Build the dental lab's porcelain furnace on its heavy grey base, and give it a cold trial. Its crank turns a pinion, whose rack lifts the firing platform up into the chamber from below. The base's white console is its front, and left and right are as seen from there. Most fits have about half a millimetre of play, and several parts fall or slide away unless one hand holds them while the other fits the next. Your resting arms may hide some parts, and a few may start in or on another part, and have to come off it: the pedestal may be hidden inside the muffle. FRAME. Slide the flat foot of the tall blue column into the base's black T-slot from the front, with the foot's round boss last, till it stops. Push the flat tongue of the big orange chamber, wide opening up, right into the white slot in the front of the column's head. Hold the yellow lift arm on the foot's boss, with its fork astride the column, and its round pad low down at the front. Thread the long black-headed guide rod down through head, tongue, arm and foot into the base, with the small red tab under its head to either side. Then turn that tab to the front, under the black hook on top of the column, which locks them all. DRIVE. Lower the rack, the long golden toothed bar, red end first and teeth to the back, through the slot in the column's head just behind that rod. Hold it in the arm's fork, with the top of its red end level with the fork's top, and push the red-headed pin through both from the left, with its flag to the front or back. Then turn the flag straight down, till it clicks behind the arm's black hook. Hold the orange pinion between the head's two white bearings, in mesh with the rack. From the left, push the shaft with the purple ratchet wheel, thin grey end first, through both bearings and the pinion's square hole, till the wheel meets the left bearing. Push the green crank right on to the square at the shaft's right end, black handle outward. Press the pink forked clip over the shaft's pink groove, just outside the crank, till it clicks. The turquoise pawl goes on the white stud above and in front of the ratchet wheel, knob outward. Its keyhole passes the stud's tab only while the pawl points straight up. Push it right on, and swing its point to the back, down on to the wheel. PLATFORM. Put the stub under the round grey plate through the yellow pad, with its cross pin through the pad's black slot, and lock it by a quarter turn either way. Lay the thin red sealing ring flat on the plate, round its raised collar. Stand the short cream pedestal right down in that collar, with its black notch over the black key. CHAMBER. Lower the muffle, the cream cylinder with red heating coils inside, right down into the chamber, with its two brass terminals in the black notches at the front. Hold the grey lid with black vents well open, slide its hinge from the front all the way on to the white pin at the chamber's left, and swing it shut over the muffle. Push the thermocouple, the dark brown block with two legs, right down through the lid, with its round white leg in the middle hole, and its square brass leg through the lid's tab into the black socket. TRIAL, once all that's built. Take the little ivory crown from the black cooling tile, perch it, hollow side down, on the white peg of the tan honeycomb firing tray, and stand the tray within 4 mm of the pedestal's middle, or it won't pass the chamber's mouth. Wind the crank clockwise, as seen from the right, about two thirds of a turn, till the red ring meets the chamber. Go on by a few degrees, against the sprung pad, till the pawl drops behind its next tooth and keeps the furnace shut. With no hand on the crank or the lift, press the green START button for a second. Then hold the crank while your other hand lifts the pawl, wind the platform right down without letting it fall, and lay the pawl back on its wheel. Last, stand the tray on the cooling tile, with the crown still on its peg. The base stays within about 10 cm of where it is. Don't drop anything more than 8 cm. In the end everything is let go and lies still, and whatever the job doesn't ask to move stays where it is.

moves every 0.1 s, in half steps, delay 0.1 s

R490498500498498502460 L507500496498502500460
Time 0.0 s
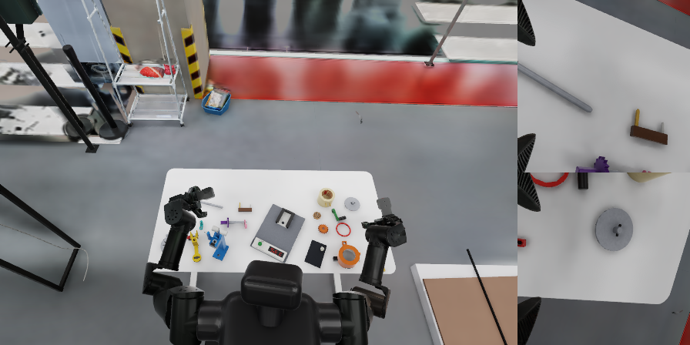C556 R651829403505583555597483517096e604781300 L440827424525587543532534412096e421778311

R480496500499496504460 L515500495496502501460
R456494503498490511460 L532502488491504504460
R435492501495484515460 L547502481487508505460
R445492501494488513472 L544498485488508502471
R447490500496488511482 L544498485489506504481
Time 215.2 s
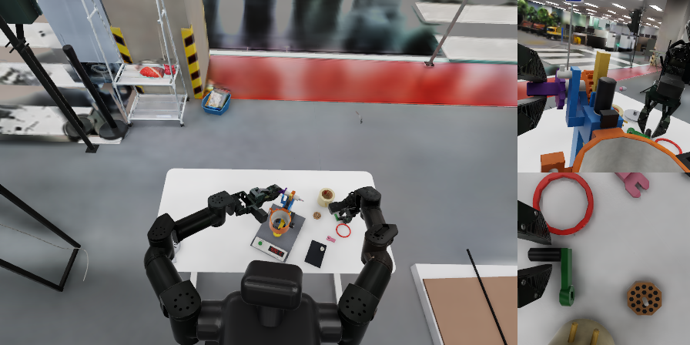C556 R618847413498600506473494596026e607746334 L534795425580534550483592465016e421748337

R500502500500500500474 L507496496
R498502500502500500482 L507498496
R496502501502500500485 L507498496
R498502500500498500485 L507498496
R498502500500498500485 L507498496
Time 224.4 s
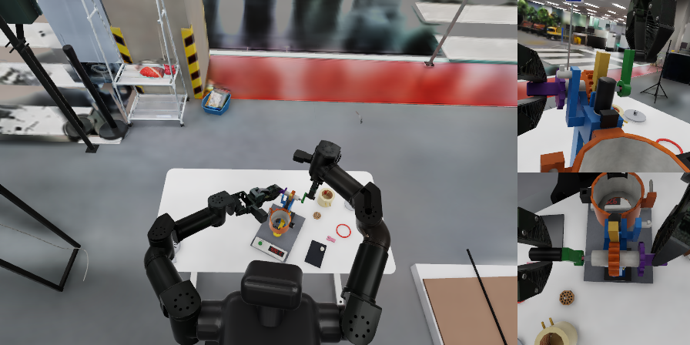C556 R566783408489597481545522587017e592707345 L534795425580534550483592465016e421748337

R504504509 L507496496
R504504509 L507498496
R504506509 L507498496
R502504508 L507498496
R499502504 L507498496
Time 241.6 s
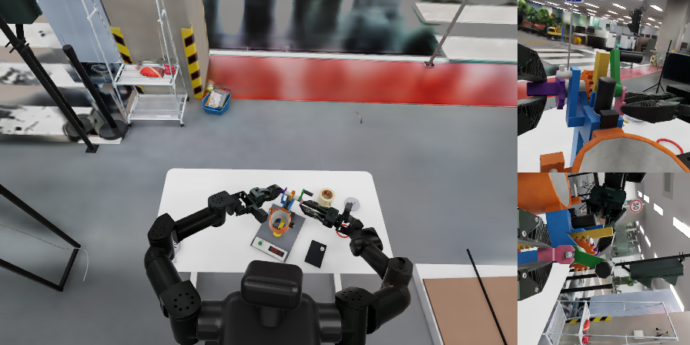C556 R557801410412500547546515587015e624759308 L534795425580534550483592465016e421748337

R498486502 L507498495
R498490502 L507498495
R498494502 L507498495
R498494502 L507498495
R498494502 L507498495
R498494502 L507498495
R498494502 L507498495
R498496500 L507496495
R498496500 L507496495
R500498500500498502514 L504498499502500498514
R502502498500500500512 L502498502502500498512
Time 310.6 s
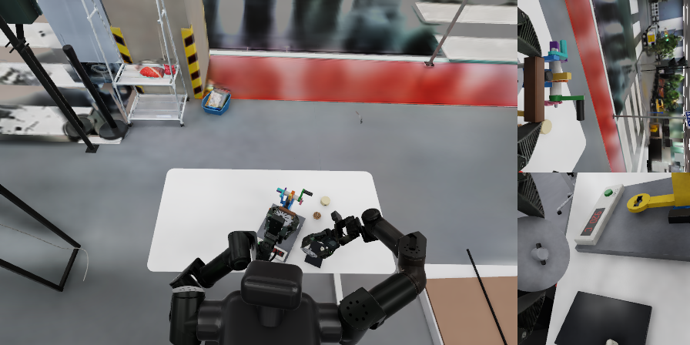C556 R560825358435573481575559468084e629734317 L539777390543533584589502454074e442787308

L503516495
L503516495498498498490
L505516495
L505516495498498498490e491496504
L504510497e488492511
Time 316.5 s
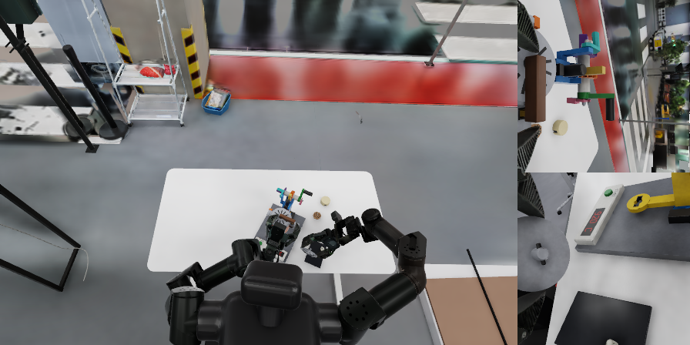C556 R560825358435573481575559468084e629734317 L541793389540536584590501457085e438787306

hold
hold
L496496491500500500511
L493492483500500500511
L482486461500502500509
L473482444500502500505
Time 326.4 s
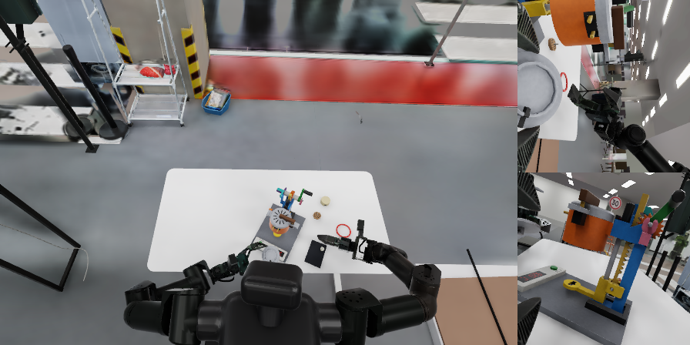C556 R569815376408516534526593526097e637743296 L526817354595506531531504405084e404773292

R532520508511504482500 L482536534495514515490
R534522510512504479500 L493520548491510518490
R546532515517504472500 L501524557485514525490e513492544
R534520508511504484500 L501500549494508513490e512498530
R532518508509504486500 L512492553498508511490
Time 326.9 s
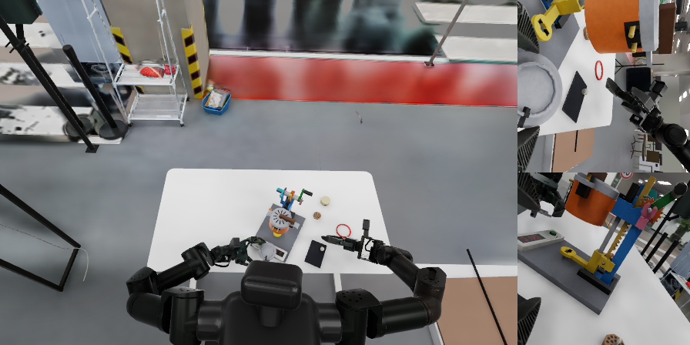C556 R578821379414530541545582536097e638741293 L523827363595527516517498401084e406770301

R544526514514504479500 L521512555490514520490
R541524510512504479500 L521498563495510515490
R540524508511504482500 L526498560502514510490
R542524508511504482500 L530516559502518512490
R547526509512504479500 L536514568505518513490
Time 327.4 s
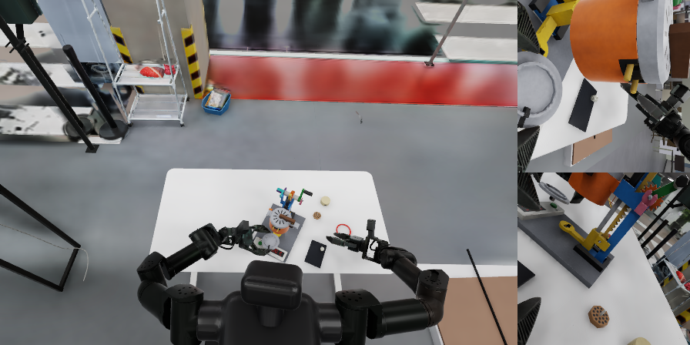C556 R587826383420538547558569543097e639740291 L528830375592540503505495400084e414770314

R529518504508502488500 L521504547504510507490
R536522507509504484500 L525510542504514509490
R551530512514506477500 L533524544507526515490
R542524506511504482500 L533508542508518509490
R545526503510504480500 L513496526503504504490
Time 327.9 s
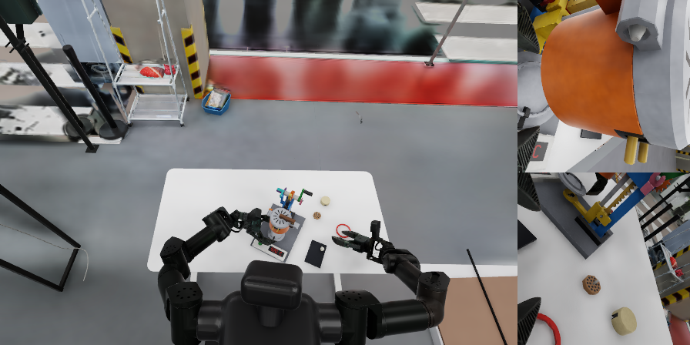C556 R598831386429544555570553548097e639740290 L536834386587549489488499401084e431770327

R557530511517506472500 L497502507
R565534508519506470500
R556534503515504473500
R533524500509504482500
R524518499509504486500
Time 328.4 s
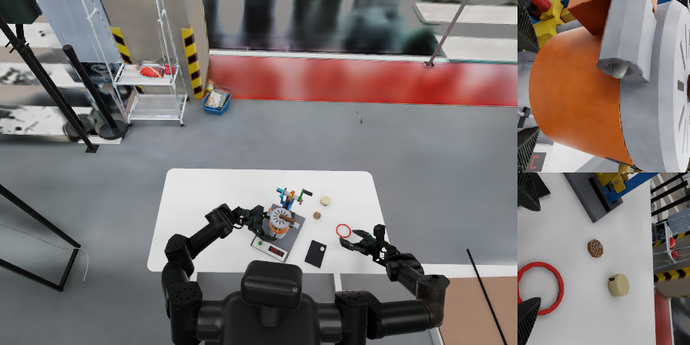C556 R611837389443551565582528550097e639742289 L536834388586550489488499401084e434769330

R526518499511502484500
R526520495509502484500
R520516496508502488500e498514490
R516514497506502491500e498514488
R516510497508504490500
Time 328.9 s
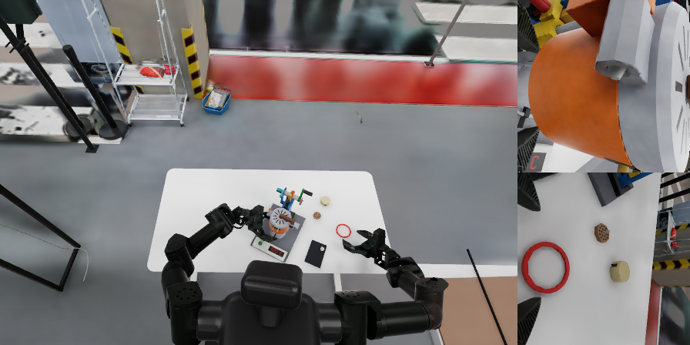C556 R617840390451551571586513550097e639744288 L536834388586550489487499401084e434769330

R513510495508504490500
R513510495506502491500
R513510495506502491500
R511508496507502493500
R503508493
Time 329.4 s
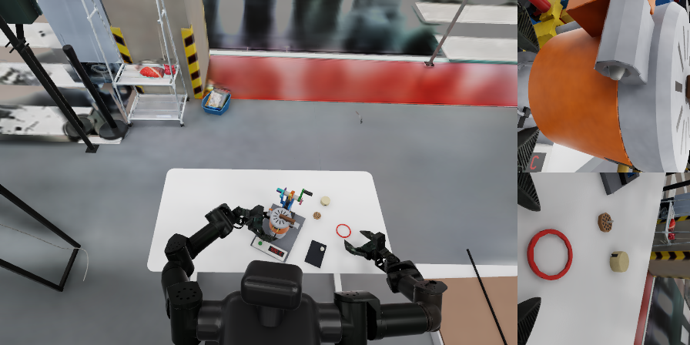C556 R621841390457549576588502548097e638745286 L536834388586550489487499401084e434769330

R501508496
R500504498
R500504498
R499502496
R497502496
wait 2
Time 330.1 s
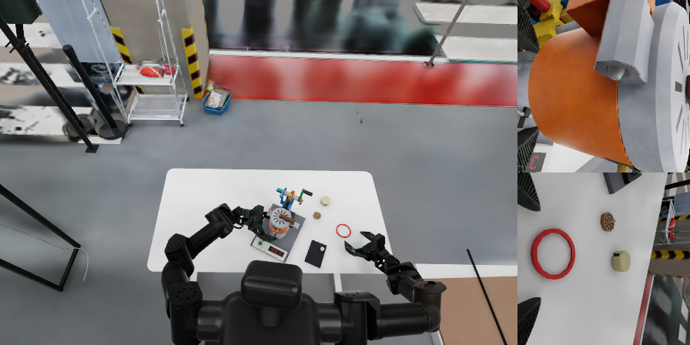C556 R621842390458549576588501548097e638746286 L536834388586550489487499401084e434769330

hold
L500506500
L500512500502500498490
L500512498
L497512496
L498510500
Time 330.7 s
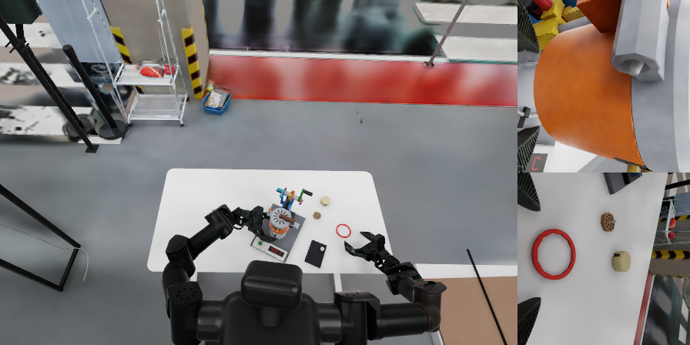C556 R621842389458549576588501548097e638746286 L536835388586549489487500401084e435769329

L498510500
L500512498
L500512498
L500514498
L498516498
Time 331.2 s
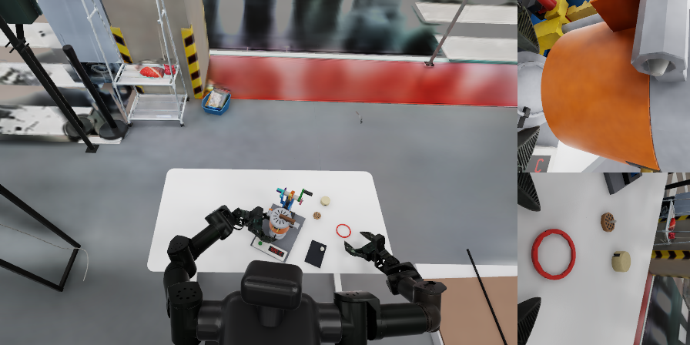C556 R621842389458549576588501548097e638746286 L536837388586549489488500401084e437770329

L498518498
L500516498
L499514496
L499510496
L498508498
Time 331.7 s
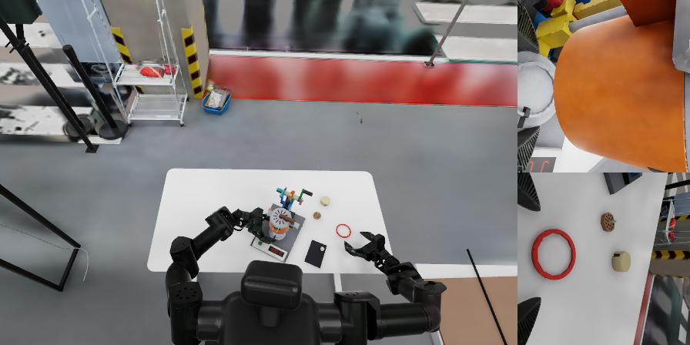C556 R621842389458549576588501548097e638746286 L536840388586549489488500401084e439771329

L500506498
L500506498
L498504498
L498504498
L498504498
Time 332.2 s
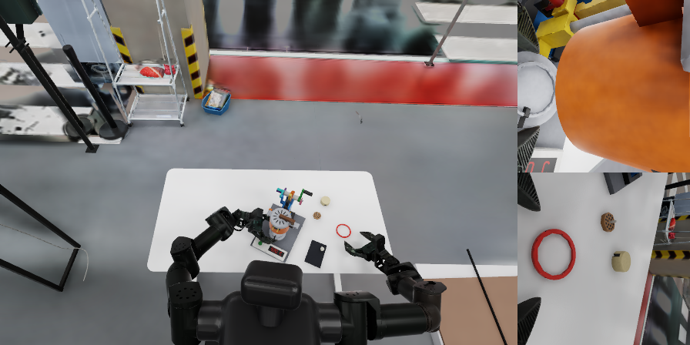C556 R621842389458549576588501548097e638746286 L536840388586549489487500401084e439771329

L500504498
L500504498
L498504498
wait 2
L500500500500496500490
L503498504498490500490
L501498504498484500490
L501498504500480500490
L499498504500474500490
L499496506500468498490
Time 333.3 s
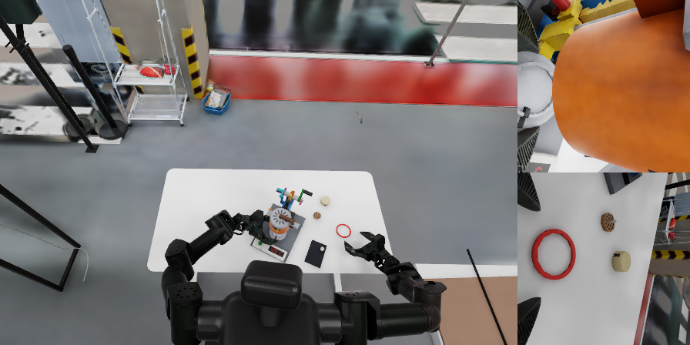C556 R621842389458549576588501548097e638746286 L537841389587550500500500400084e433772326

L497496507500466498490
L497498505500468500490
L497498505500468500490
L497496505498466498490
L497496505498466498490
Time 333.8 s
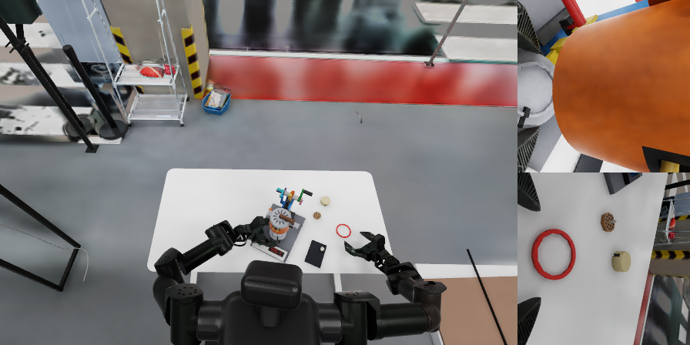C556 R621842389458549576588501548097e638746286 L537841390583549526530500405084e426776317

L497496505500468500490
L497496505500468500490
L497496505500468498490e509526462
L498496502500468498490e515530460
L496498503498466498490
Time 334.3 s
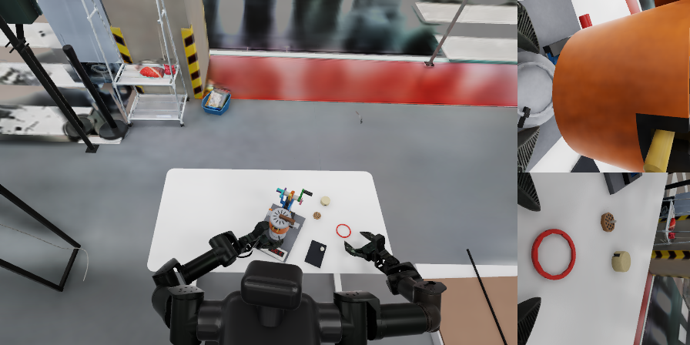C556 R621842389458549576588501548097e638746286 L536841392571549550557500418084e425781309

L498498502498468498490
L498498502500468498490
L498498502500468498490
L496498503498468498490
L496498503498468498490
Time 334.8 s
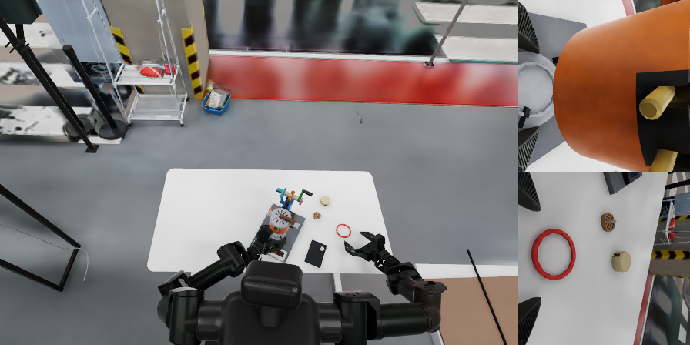C556 R621842389458549576588501548097e638746286 L535841393554549569579500438084e431787301

L498498502500468498490
L498498502500466498490
L496500503498466498490
L496500501498468498490
L496498503500468498490
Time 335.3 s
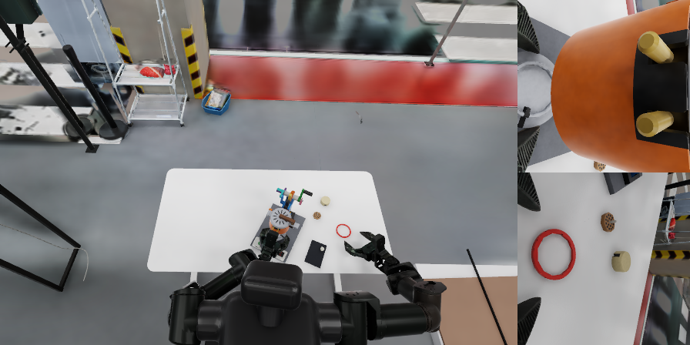C556 R621842389458549576588501548097e638746286 L533841393531550581594500465084e443792294

L496500503500466498490
L496500501500466498490
L498500500500482498490e527502503
Le502498510
L497498505
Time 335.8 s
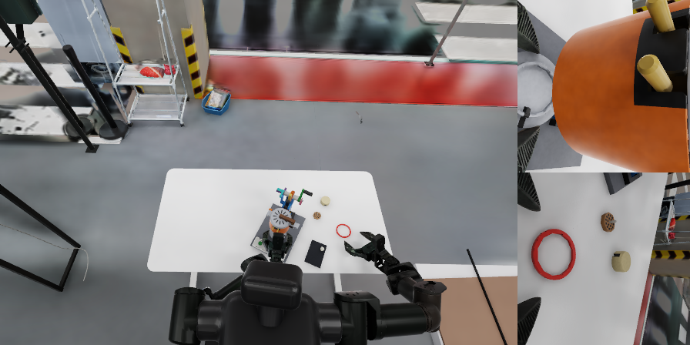C556 R621842389458549576588501548097e638746286 L533840393512549586599498487084e454794290

hold
hold
hold
hold
hold
R493510514 L500498502500500500514
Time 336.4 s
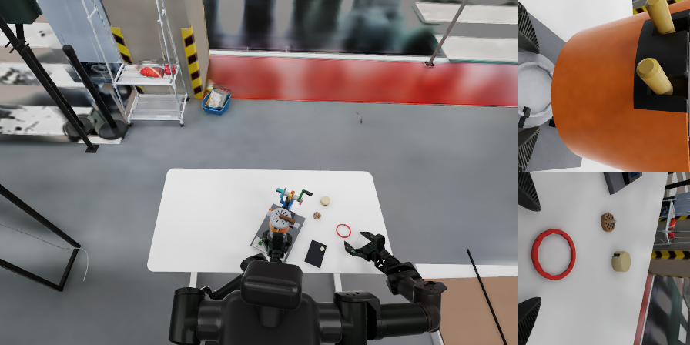C556 R621842389458549576588501548097e638746286 L532841394512549586599498487084e453794291

R485520527 L502498500500500500513
R484512523 L502498500500500500511
R487508525 L502498500500500500507e488494521
R491510526 Le487494525
R483510528500498500500 L503496504
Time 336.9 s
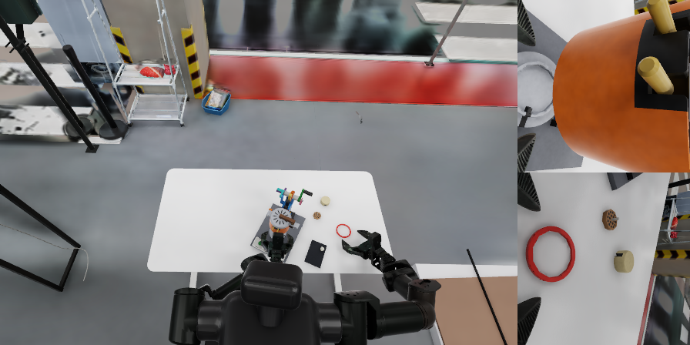C556 R619846393458550576588501548097e636750289 L532841393512550586599498487096e452794293

R486508523
R492504520
R491504516 Le488494521
R491504516 Le485492525
R493504516 L499498504
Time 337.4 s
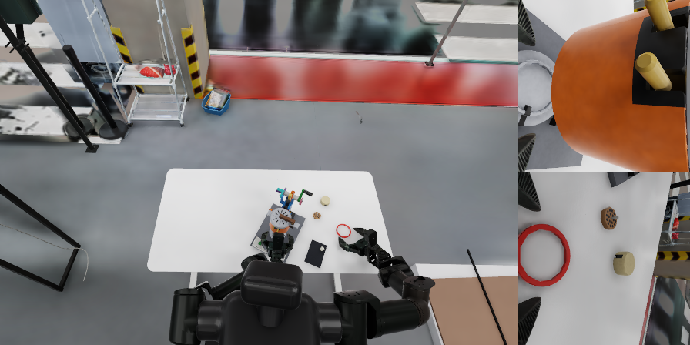C556 R616848397458550576587501549097e634753292 L533840393512550586599498487096e451793295

R493504516
R494502511
R495498507
R499498504 Le493496514
R501498504 Le492496512
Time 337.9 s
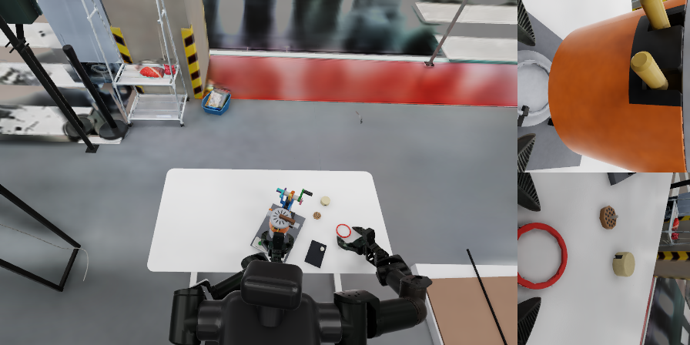C556 R615849399457550576587501549097e632755293 L533840394512550586599499487096e450793297

R501498504
R499496504
R499496504
hold
hold
